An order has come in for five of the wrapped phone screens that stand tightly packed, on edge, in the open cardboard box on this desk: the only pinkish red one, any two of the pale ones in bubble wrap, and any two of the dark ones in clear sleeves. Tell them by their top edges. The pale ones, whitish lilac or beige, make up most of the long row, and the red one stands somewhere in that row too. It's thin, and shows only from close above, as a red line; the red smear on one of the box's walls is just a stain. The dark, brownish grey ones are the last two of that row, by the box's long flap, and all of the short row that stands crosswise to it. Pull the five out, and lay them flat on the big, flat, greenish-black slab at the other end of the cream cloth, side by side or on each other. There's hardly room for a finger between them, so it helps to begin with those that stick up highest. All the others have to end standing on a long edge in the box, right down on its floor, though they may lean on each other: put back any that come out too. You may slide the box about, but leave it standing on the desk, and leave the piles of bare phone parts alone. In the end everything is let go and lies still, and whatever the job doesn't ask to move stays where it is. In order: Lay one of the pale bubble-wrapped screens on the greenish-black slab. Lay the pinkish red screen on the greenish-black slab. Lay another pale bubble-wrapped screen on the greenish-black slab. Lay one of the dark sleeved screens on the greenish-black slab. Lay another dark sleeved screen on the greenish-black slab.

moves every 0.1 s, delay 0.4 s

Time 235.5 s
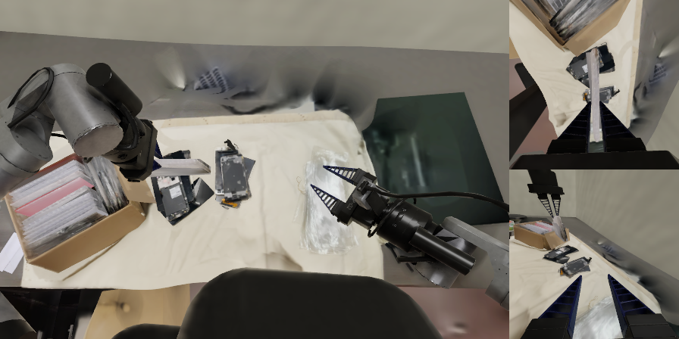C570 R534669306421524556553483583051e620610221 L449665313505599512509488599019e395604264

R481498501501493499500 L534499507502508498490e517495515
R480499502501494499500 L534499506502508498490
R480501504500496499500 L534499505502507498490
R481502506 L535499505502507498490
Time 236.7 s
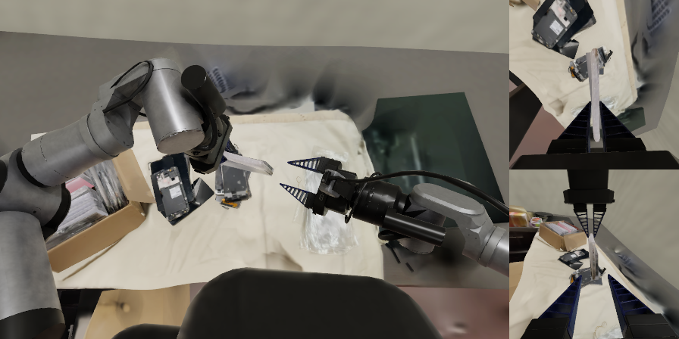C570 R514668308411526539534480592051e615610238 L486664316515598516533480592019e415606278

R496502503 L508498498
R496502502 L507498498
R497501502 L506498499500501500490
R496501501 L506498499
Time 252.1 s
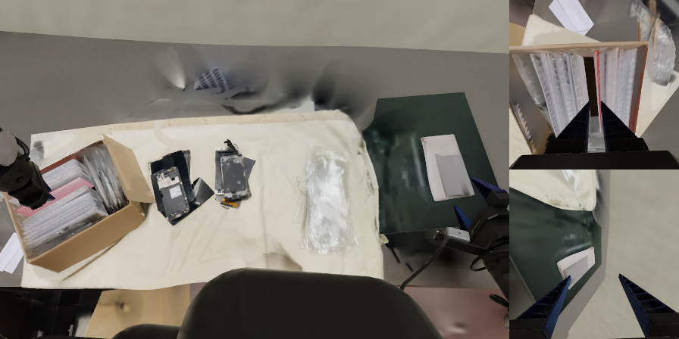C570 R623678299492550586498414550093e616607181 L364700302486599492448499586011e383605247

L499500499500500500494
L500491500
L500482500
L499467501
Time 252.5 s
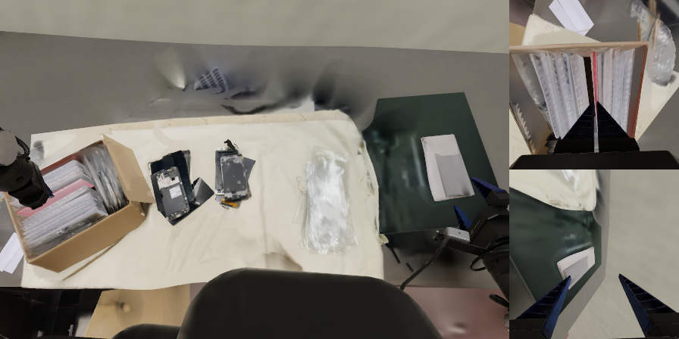C570 R623678299492550586498414550093e616607181 L364700302486599493448499586008e383604247

L500458501
L500452502
L501451502
L501453502
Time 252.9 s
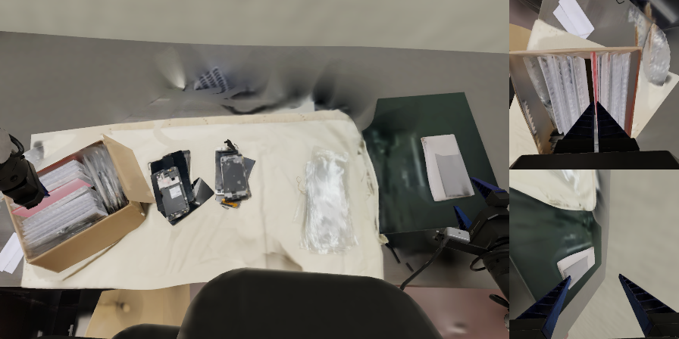C570 R623678299492550586498414550093e616607181 L364693301486599492448500586008e382600245

L501456502
L501475502
L501492503
hold
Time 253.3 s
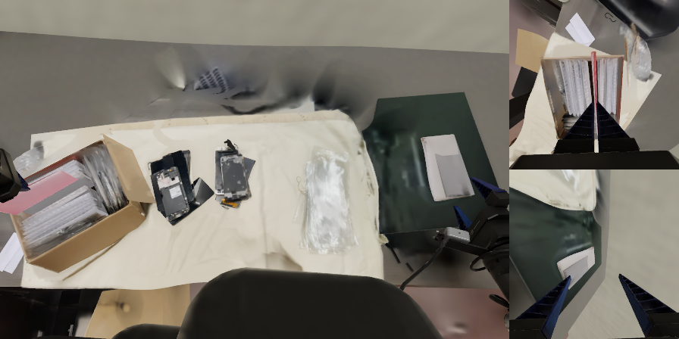C570 R623678299492550586498414550093e616607181 L363674301486599492448500585007e380591243

hold
hold
hold
hold
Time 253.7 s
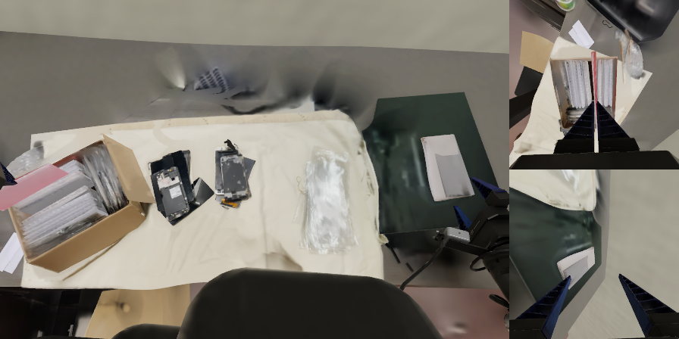C570 R623678299492550586498414550093e616606182 L363668302486599493448499586007e380587242

hold
R491498500499499503460 L512499502500502499494
R482497500497498506460 L522499503501504499494
R474496500496496508460 L530499505502507498494
R470496500495496509475 L532499505502508498494
R468496500495496510487 L534500505502507498494
R468497500495496510500 L534499505502507498494
R469497500495496510500 L534499505502508498494
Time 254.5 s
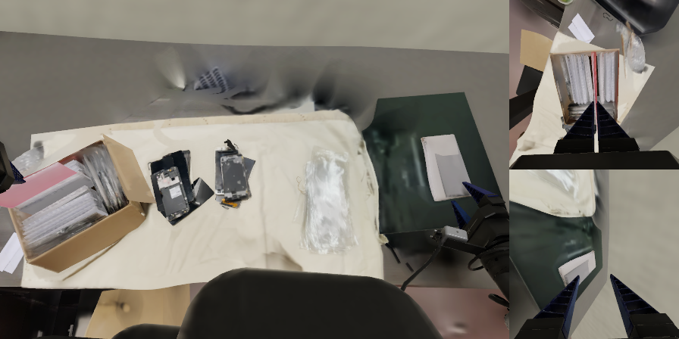C570 R617677299486552584502415553048e617603183 L371667303487599495453499588007e380586242

R469496500495496510500 L534498507502508498494
R469496500495496510500 L535499507502508498494
R469496500494495510500 L535499506503508499494
R468496501495495510500 L535499505502508499494
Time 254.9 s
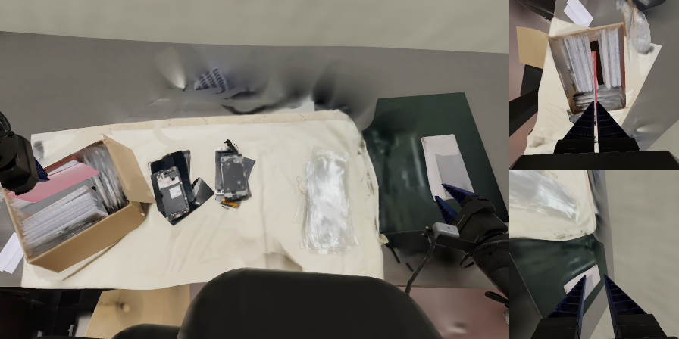C570 R605676300474555580512420559036e620596189 L385667304490599498462498593007e380585242

R469495501495496510500 L535499506502508498494
R469496500495496510500 L534498507502507497494
R469495500495496510500 L534498506502507498494
R468495500495496510500 L534498506503508498494
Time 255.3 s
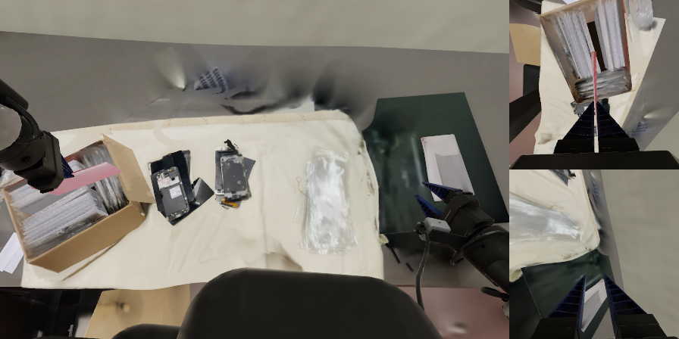C570 R592674300462556574519427565036e622590195 L399667306492600501473496596007e381587244

R468495501495496510500 L535499505502508498494
R469495501495496510500 L534499505502507498494e506517513
R470495500495496510500 L535499505502508498494e508517514
R470495500495496510500 L534499505502507498494
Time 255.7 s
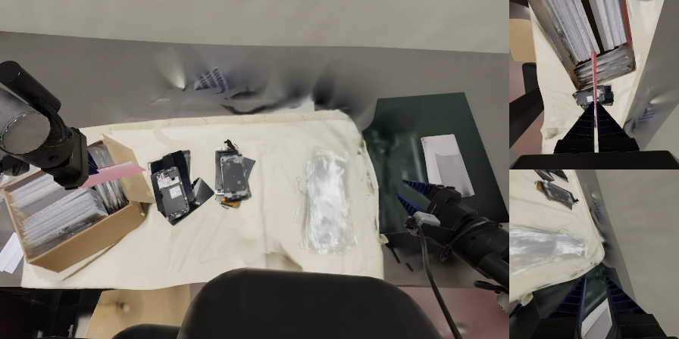C570 R578672300449554567527436572036e623587203 L415667309496600505484494599007e383592249

R470496501495496509500 L534499506502507498494
R470495501496496509500 L534499505502508498494
R470494501496496510500 L534499505502508498494
R471495501495496510500 L534499505502507498494
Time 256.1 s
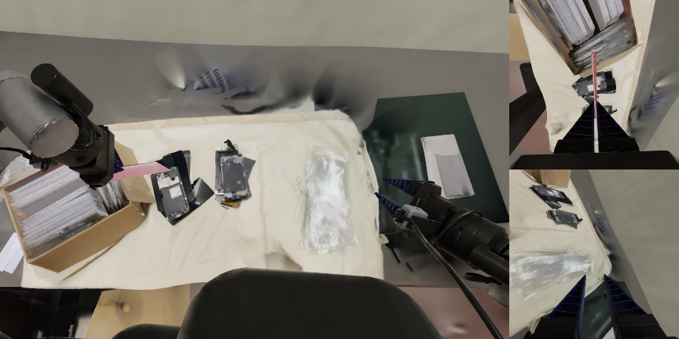C570 R567670301439551561531445577036e623587209 L427667310499600508493492599007e386597253

R471495502495496510500 L534500505502507498494
R470495502495496510500 L534500505502507498494
R470495501495496510500 L534499505502507498494
R471495501496497510500 L534499505502508499494
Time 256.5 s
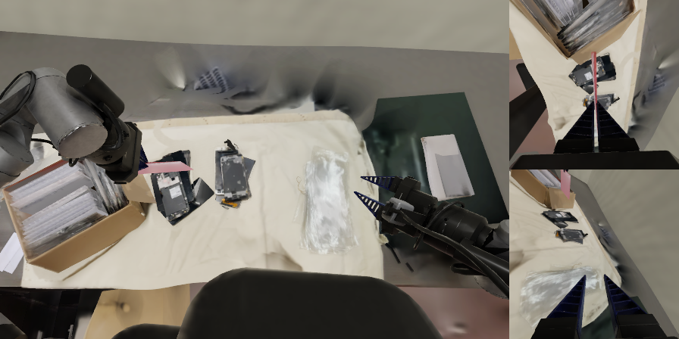C570 R555669301429545554534455583036e623591214 L441666312503599510503489599007e390601260

R471496501496497509500 L533499505502507499494
R471497502496497509500 L533499505502507498494
R471497503496497508500 L533499506502507498494
R471499504496497507500 L534500506502507498494e518499515
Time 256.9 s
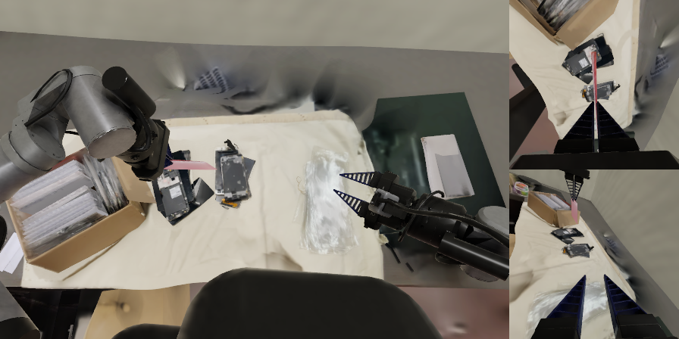C570 R542667302420537547535466587036e623597220 L455666314506599513514486598007e397604266

R471500506497497506500 L534499505502507498494e519498514
R472502507498498505500 L533499504502507498494
R472503507498499504500 L534499504502507498494
R475504508498499502500 L531498502501505499494
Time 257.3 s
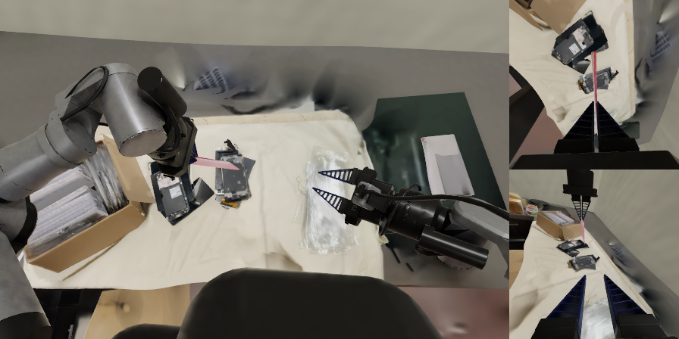C570 R530666303414530542535475590036e621604226 L469666316511598515523483596007e405607272

R479504508 L526496500501503499494
R484503507500500501500 L519497499
R491502503 L510499499500501500494
R494503503 L508499498
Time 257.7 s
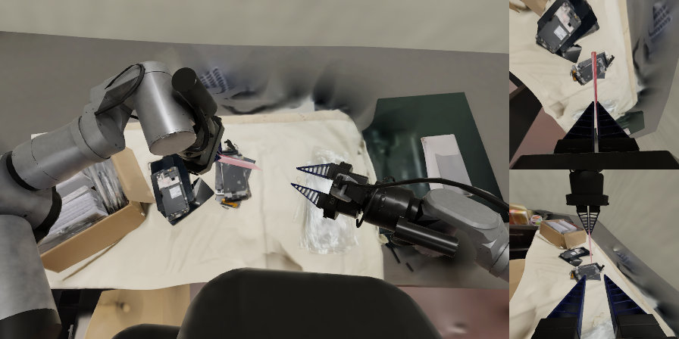C570 R518667306412527539534479592036e617610232 L483665317514598515532481593007e412607277

R493503504 L509498498e505493504
R492502504 L510497497e505492504
R494502503 L507498499
R495502503 L507499498500501500494
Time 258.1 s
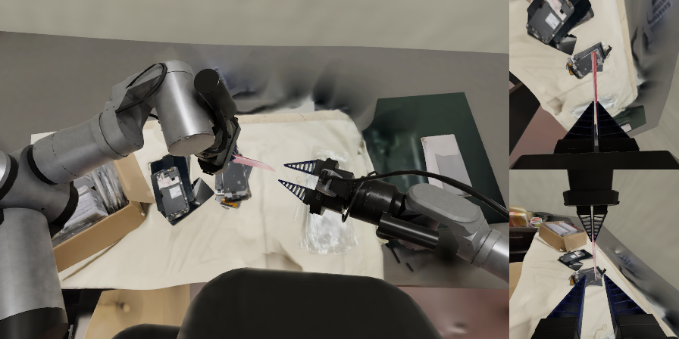C570 R514668308411526539534480592036e615614236 L488664316515598516533480592007e417607279

R495502502 L507499498
R495502503 L507498498
R495502502 L507498498
R498501502 L504499500
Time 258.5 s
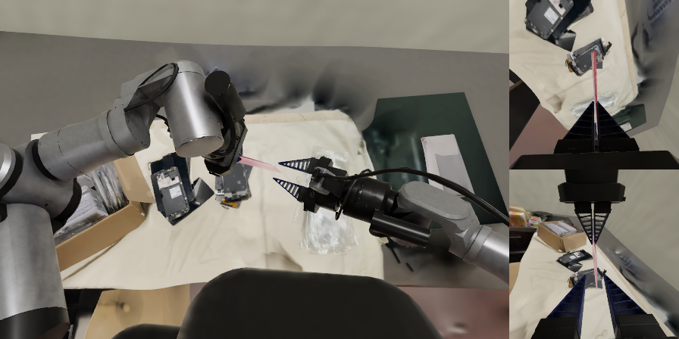C570 R511669309411526538534480592036e613615238 L492664315515598515534480592007e420605281

hold
hold
hold
hold
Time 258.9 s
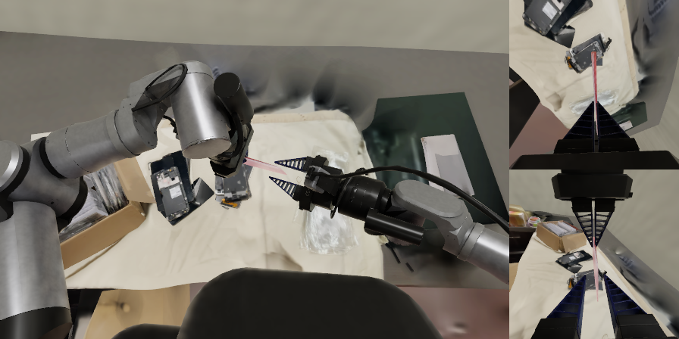C570 R509669310411526538534479592036e612616239 L495663314515598515534480592007e421605281

R500500500499500500464
R500500500500500500464
R501500500500500500478
R500501499500500500495
R500500499500500500495
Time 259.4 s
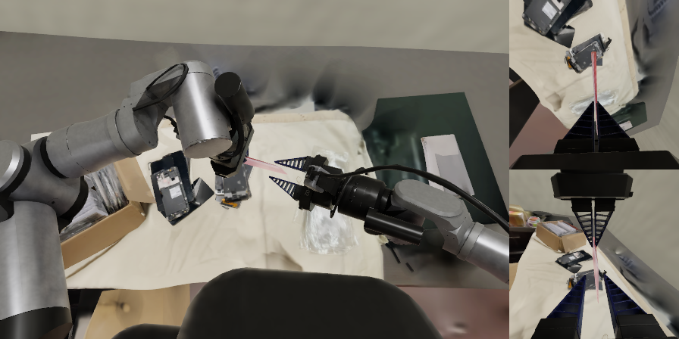C570 R509669310411526538534480592021e612616239 L494663314515598515534480592007e422605281

R500500500500500500495
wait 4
R507498497 L490494501500500499518
R514497494 L481488502500499500518
R521498493500501499495 L471493502500496501514
R522495494502501498495 L470500497498496501500
R525497496503502496495 L467506495497494502500
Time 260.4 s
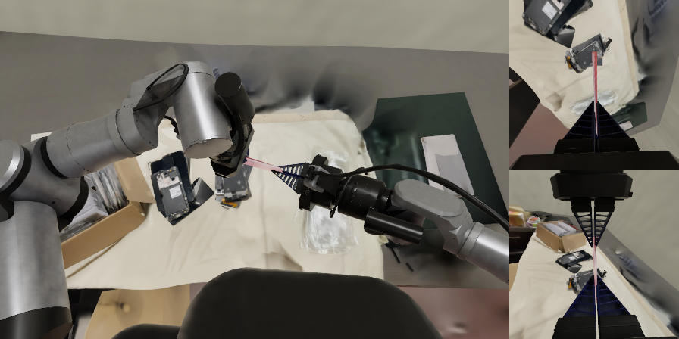C570 R510669310411525538534480592005e613615238 L494662314516597515535480592010e420604281

R525500498504503494495 L468508495498493502500
R525503500505505492495 L468509494498493502500
R524504501506505492495 L468509494497493502500e478494486
R524505502506505491495 L468509494497493501500e479494486
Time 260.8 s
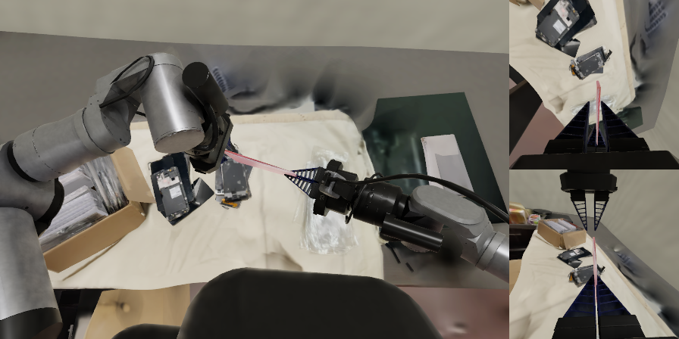C570 R520668307413529541535476591005e617611232 L479661315512598516527481595024e411602277

R525506503506505491495 L467510494497493502500
R525505502506505491495 L468510493497493502500
R525506502506506491495 L469509494497493502500
R524506503507505490495 L468510494497493501500
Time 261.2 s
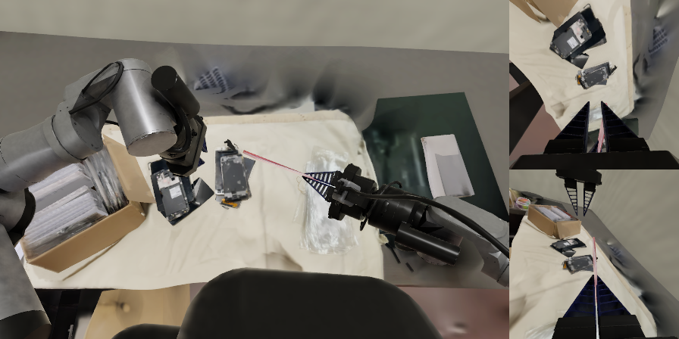C570 R530671307420535548537466586005e620607226 L467663315509599515518484597024e403601272

R525506502506505491495 L468510495498493501500
R525505503506505491495 L467510495498493502500
R525506503506506491495 L468509494497493502500
R525505503507506491495 L468509494497493502500
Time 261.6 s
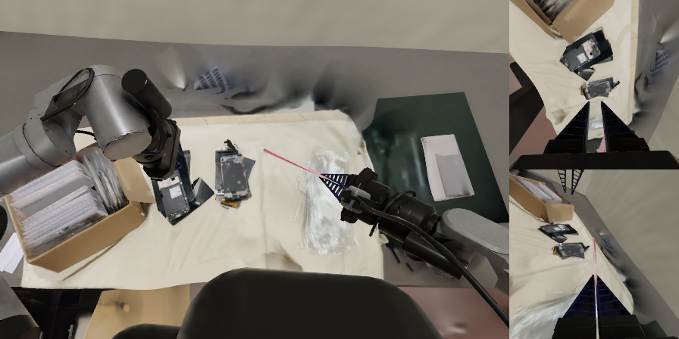C570 R540673307429541557537453580005e621606220 L454667314505599512508487599024e396599266

R525505502506505491495 L468509495497493501500
R525505502506505491495 L468509495497493501500
R525505503507505490495 L467509495498492502500
R525506503506506491495 L468509495498493502500
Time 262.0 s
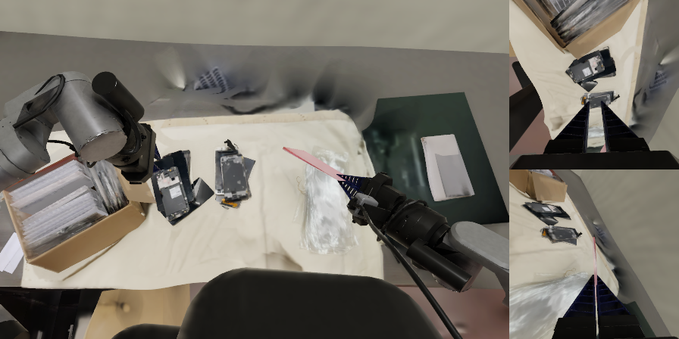C570 R550676308440544566536441572005e622607213 L440670313500599510498490599024e390597260

R525506503506506491495 L468510495497493502500e493502488
R525506503506506491495 L468510495497492501500e494503489
R526506503506506491495 L467510494497492501500
R527506503507506491495 L467509495497492502500
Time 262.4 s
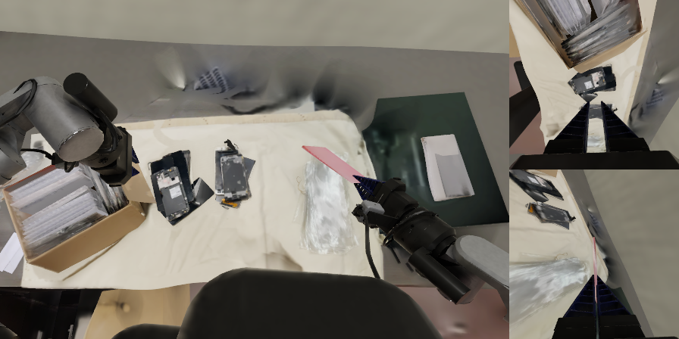C570 R561679309451546574532430564005e621609206 L427673312497600508489492599024e386596255

R527506502506506491495 L468509495497492502500
R528506502506506491495 L468509494497493501500
R528505503507505490495 L466510494497493501500
R528507503506506490495 L466510494498492502500
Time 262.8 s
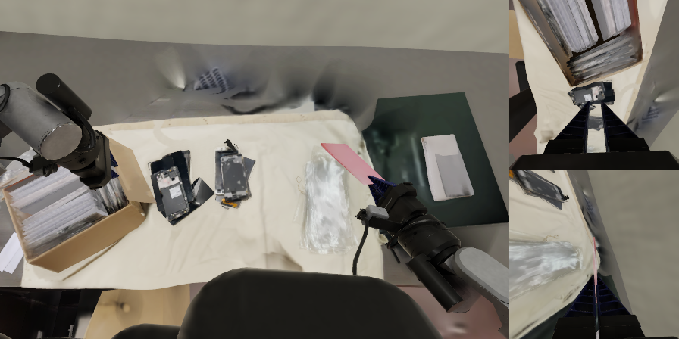C570 R571681310463545581526421555005e619614199 L413676311494600504478494597024e384595251

R527507503506506491495 L467510494498492502500
R527507502506505492495 L468510494497492502500
R528508501505505492495 L468510494497492502500
R528509502504505492495 L468510494497493501500
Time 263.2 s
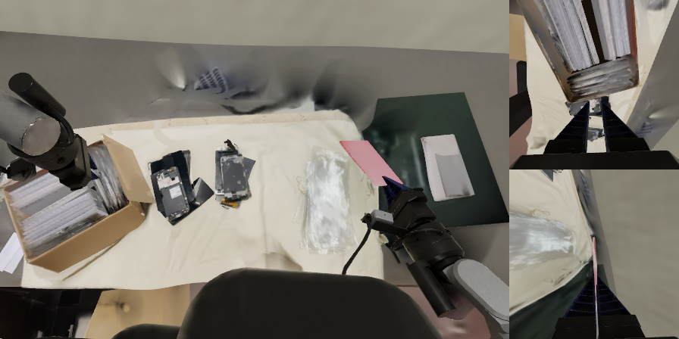C570 R583684310477541588516412545005e613623191 L398680310490600501467496594024e383595248

R526510502504504493495 L468511494497492501500
R526512501504503494495 L468511494497492501500
R527514500503503495495 L469511494497493501500
R518508500501502497495 L482507495498496501500
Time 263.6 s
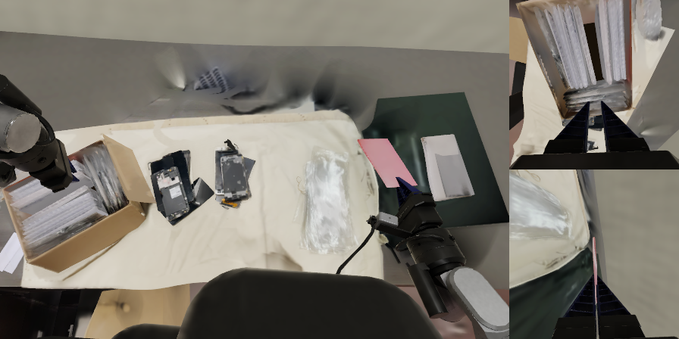C570 R591687311486538591509408539005e606631186 L386683309488599498459497591024e382595248

R515506501501501498495 L485508496499498500500
R514507501501500497495 L483509496499498500500
R516509500501502498495 L481509495499497500500
R510504501 L490506497e501510501
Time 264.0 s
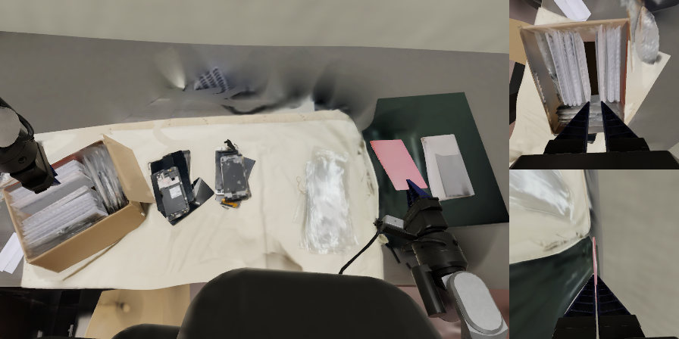C570 R600692310491535593504407536005e597639183 L374686308486599494451498587024e383598248

R508504501501500499495 L493506497e501509501
R508504501 L494506497
R509505500 L492506497499499500500
R508503500500501499495 L494506497
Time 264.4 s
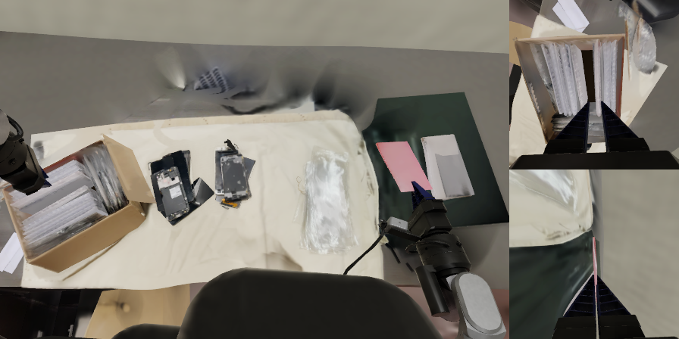C570 R604695310491535593501406535005e592644184 L367688308486599494449498586024e383600249

R507503500 L495505498
R506502501 L495504499
R506503501 L495504499
R506502501500500499495 L495504499
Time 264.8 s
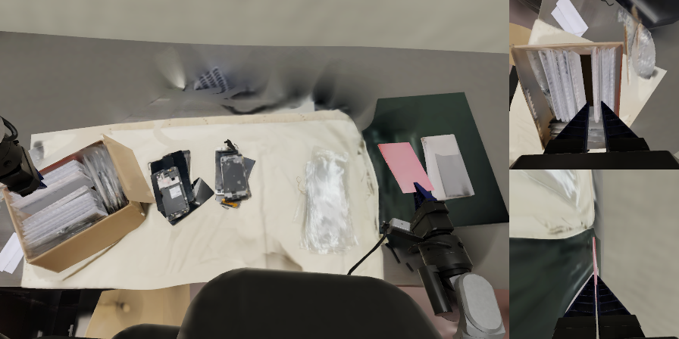C570 R606697310491535593500406535005e590645185 L364690307486599493448499586024e384602249

R504501501 L498503499
R502499501 L501502499
R502499501 L502501500
L502501500
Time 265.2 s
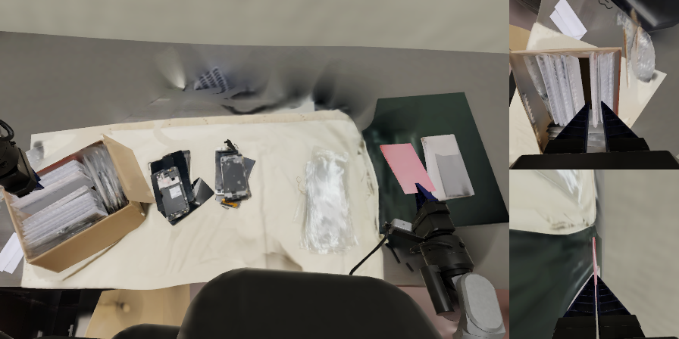C570 R608699310491535593499406535005e590646186 L361691307486599493448499586024e384602250

L502501499
L502502499
L502502499
L501501499
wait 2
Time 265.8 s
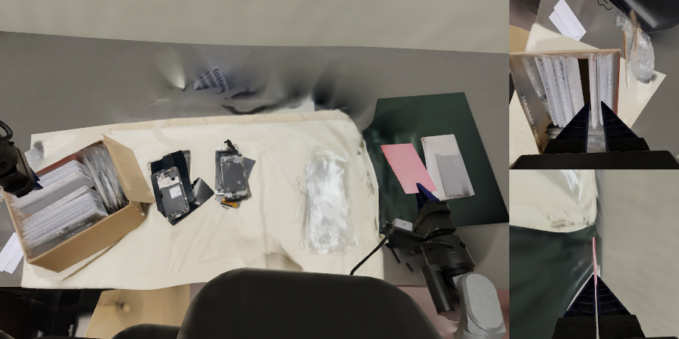C570 R608699310492535593499406535005e590646186 L361691307486599493448499586024e384603250

R500500501496500500540 L501506498
R500500502493500499540 L501511497
R496500501495499499540 L501510498
R494503500495499500540 L500507500
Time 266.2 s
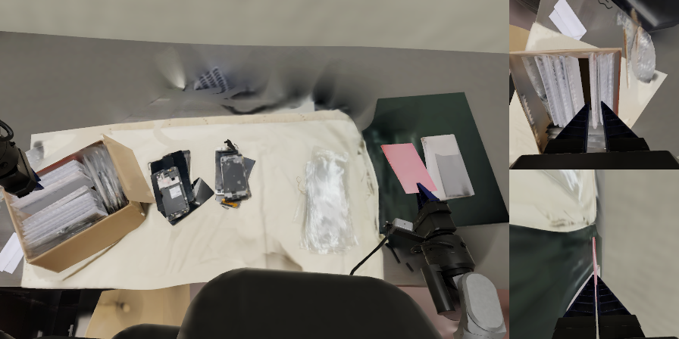C570 R609699311492536593499407536009e593644187 L362691307486599493448499586024e384603250

R497502501495500500540 L499507500
R497500502495499499531 L500508500
R496501501495499500514 L500508500
R496501501496499500500 L500508500
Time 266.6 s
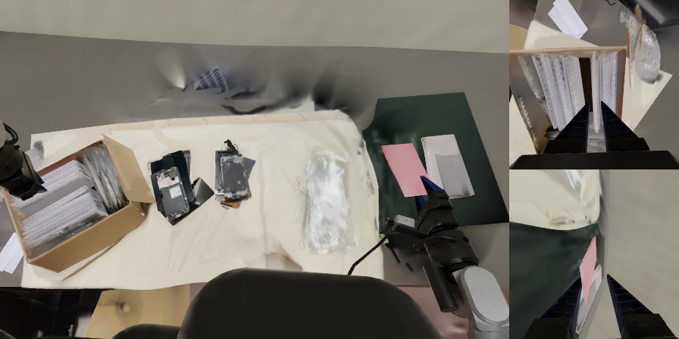C570 R609699311493542590499409542062e602637189 L362695306486599492448499586024e385605250

R496501501496499500500 L499507500
R497501500 L499504500
R498500500
R498502499
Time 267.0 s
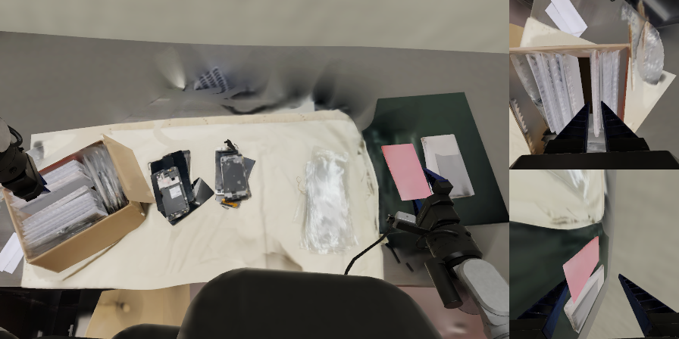C570 R609699312493548587497412548092e611628193 L362698306486599493448499586024e385606251

hold
hold
hold
hold
